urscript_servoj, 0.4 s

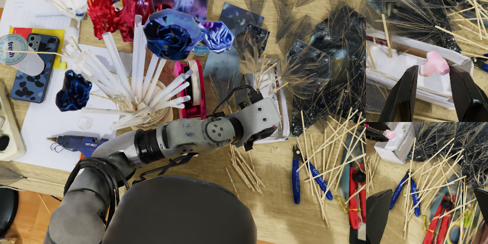R joints 22 -52 -62 -11 30 34 83, 179 -333 185, 67 45 -58, 54 -84 -3, 82. L joints -55 15 -47 -5 -48 50 14, 290 -123 80, 46 -72 -52, -84 -55 2, 32. Camera 108 21 708, 21 5 -98, 23 -97 0
servoj([0.3908, -0.9122, -1.0804, -0.1860, 0.5261, 0.5984, 1.4418]) # right
rq_move(0) # right
servoj([-0.9579, 0.2580, -0.8258, -0.0944, -0.8459, 0.8735, 0.2434]) # left
rq_move(156) # left

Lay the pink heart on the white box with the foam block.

servoj([-0.9560, 0.2471, -0.8369, -0.0890, -0.8265, 0.8541, 0.2449]) # left
rq_move(122) # left
